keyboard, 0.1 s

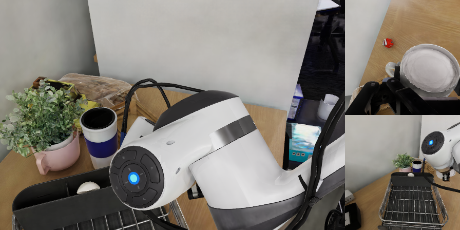R 54 528 505, 28 64 72, 20 69 -69, 68. Camera 736, 0 64 76, 100 0 0

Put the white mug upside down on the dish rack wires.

> a8 r3 s8 k1 q4 l5 x41
